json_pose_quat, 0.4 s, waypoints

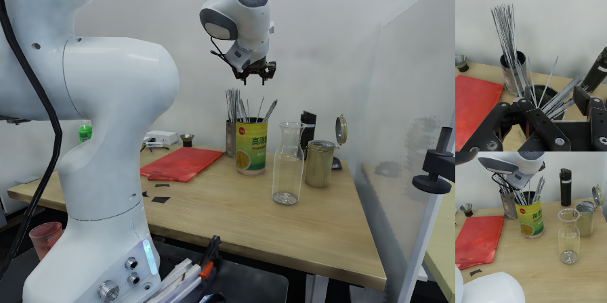R 615 -18 363, 79 27 -55, 33 -94 1, 60. Camera -218 -335 386, 85 43 -31, 45 -89 0
{"arm": {"position": [0.615, -0.018, 0.363], "rotation": [0.075, -0.868, -0.150, -0.468], "gripper": 0.060}}

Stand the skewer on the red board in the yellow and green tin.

{"arm": {"position": [0.582, -0.024, 0.396], "rotation": [0.060, -0.909, -0.146, -0.385]}}
